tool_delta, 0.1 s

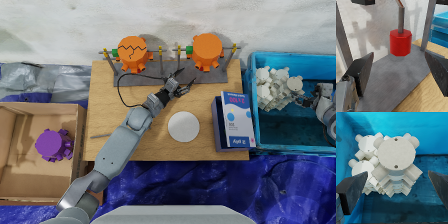R 521 890 343, 0 74 67, 100 0 0, 78. L 75 923 442, 68 15 72, 73 0 -69, 66. Camera 1184, -2 96 28, 100 2 0

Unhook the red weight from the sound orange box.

R500500500500500500501 L501504525499496500499
